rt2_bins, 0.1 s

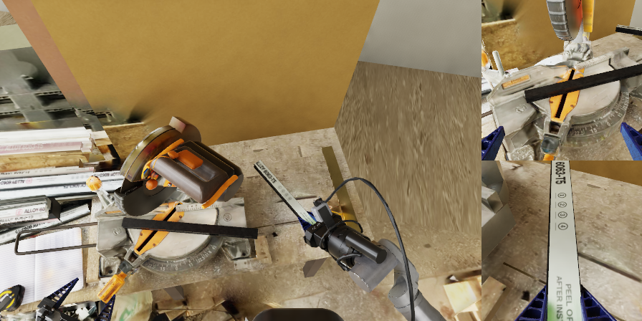R 473 -127 145, 68 50 -54, 59 -81 0, 27. L 243 416 269, 90 -37 -25, -38 -92 0, 103. Camera 67 56 1196, 50 0 -87, -1 -100 -1

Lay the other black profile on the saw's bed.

0 125 129 128 127 129 132 215 128 128 128 128 128 128 2
